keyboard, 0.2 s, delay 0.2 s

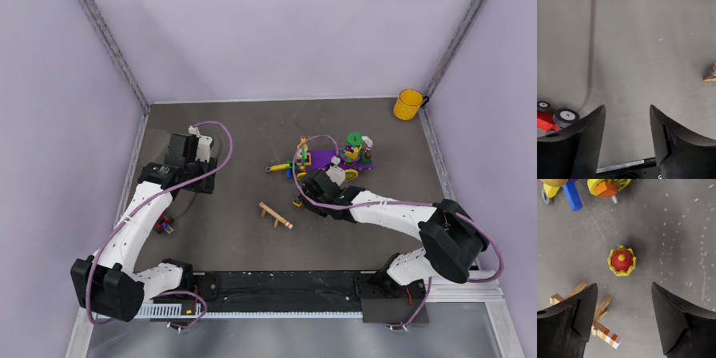R 84 889 416, -19 78 60, 85 44 -31, 60. L -225 784 430, 14 83 54, 97 0 -24, 48. Camera 954, -4 87 49, 100 4 0

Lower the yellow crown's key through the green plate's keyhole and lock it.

R> a1 w2 x1
